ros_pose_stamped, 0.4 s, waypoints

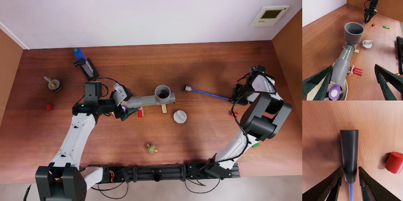R 352 -441 21, 0 4 -100, -95 32 1, 31. L 300 97 183, 26 -80 -54, -90 -41 17, 85. Camera 37 15 903, 35 0 -94, -4 -100 -1
right_pose: {position: {x: 0.3517, y: -0.4409, z: 0.0210}, orientation: {x: -0.584, y: 0.812, z: 0.014, w: 0.012}}
right_gripper: {position: 0.0312}
left_pose: {position: {x: 0.3000, y: 0.0970, z: 0.1831}, orientation: {x: 0.760, y: -0.441, z: 0.356, w: 0.318}}
left_gripper: {position: 0.0854}

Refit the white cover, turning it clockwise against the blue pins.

right_pose: {position: {x: 0.3530, y: -0.4411, z: 0.0404}, orientation: {x: -0.584, y: 0.811, z: 0.025, w: 0.006}}
right_gripper: {position: 0.0480}
left_pose: {position: {x: 0.2441, y: 0.2032, z: 0.1457}, orientation: {x: 0.896, y: -0.274, z: 0.261, w: 0.231}}
left_gripper: {position: 0.0781}
